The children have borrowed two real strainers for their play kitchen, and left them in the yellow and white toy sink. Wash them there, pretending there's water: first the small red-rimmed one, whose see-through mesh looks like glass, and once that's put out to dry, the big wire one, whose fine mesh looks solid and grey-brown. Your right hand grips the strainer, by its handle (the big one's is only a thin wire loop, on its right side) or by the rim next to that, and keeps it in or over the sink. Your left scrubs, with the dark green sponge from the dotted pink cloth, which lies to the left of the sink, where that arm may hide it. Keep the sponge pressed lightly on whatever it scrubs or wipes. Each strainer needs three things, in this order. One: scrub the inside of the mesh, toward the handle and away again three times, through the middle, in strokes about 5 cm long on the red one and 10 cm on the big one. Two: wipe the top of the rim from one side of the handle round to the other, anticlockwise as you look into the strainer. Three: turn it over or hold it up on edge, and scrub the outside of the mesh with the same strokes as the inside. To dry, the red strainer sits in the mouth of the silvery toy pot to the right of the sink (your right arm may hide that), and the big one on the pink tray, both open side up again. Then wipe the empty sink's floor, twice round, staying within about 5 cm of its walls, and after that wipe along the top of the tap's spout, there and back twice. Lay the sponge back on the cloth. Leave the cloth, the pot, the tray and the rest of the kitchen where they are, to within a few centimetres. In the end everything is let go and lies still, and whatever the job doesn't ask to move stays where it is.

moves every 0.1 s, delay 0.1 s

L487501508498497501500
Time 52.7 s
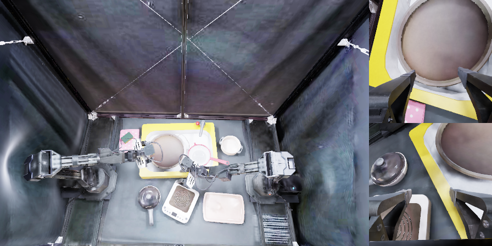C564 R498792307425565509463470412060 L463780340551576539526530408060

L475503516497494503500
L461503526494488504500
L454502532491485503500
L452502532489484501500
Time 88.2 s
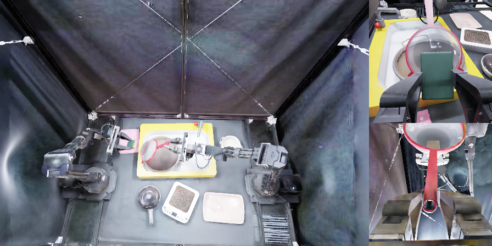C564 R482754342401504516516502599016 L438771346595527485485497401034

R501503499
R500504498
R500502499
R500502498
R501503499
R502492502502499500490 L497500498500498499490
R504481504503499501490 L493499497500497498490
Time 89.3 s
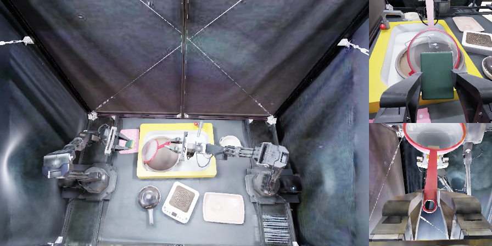C564 R483754342401508513513498599016 L435770346597523489489498401034

R490482504508495507490 L494498497500497497490
R488491503508495507490 L494498497500497497490
R492497503505497506490 L495499497
R496504502504498503490 L496498497499499498490
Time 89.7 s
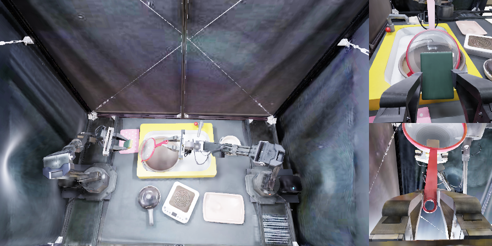C564 R479752343400502508508492599016 L433769346598520493493499400034

R498504498 L498500498
R499501496 L500500499
R499501497 L501501498
R499502497
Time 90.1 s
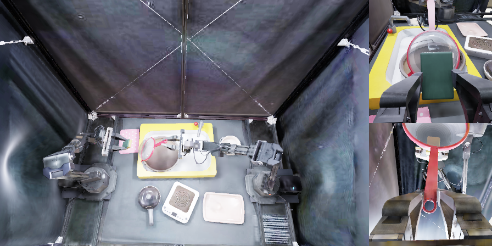C564 R479752344400499508508491599016 L432768346598519494494499400034

R499501496 L501501498
R499501496 L501501498
R500500496
R499501497 L501501498
R499501497
R499502497 L501501498
R500501497 L501501498
R499501496
R499501496
R500502496
R500502496
R499501496
R505505497504497497490 L503501499501501501490
R510509498507495494490 L505501498501502502490
R513514497505496492490 L508501498501502504490
R515517498503499491490 L510501500501501505490
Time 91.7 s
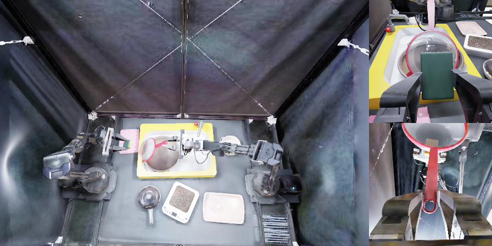C564 R480754343400502504504487599016 L433769345598520493493499400034

R512519495501500491490 L510501501502501505490
R509521492501500490490 L510501502502501505490
R506521492501500490490 L509500502502501505490
R503520492501500491490 L509500502502501504490
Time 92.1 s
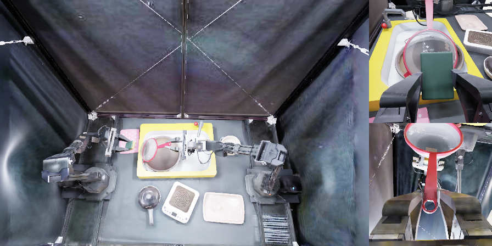C564 R483757342401510505503486599016 L437770344596526492492499400034

R500519492500500493490 L507498503502500503490
R498521492500499493490 L506498504502500503490
R499520493500499494490 L503499503500500502490
R501521495500499493490 L501500502499499500490
